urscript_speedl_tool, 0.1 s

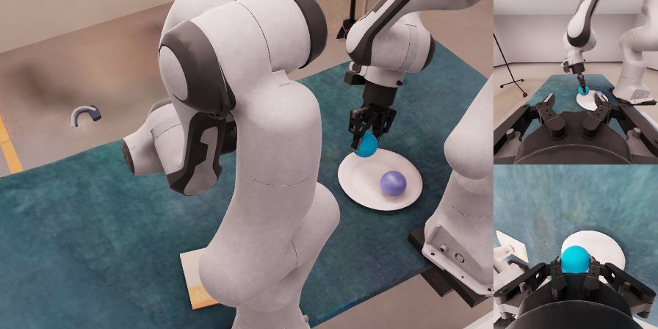R 287 1027 1034, -19 90 -40, 80 37 46, 49. L 53 895 957, 85 21 49, 50 1 -86, 85. Camera 1118, 0 73 68, 100 0 0

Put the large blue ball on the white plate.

speedl(in_tool([-0.023, 0.051, 0.076, -0.06, -0.07, -0.01]), a=5) # right
rq_move(229) # right
speedl(in_tool([0.000, 0.000, 0.000, 0.00, 0.00, 0.00]), a=5) # left
rq_move(0) # left
